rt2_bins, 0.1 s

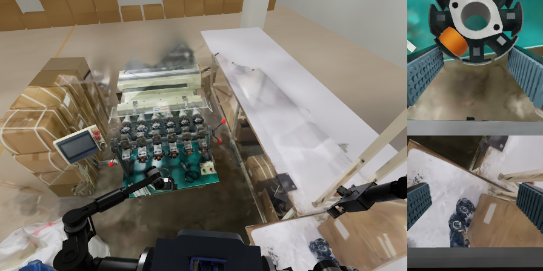R 298 -499 532, 31 -3 -95, 62 -75 22, 84. L 563 281 59, 42 5 -91, 10 -100 -1, 66. Camera -83 11 1297, 68 4 -73, 7 -100 1

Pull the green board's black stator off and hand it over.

0 128 128 128 128 128 128 0 125 110 136 126 128 119 178
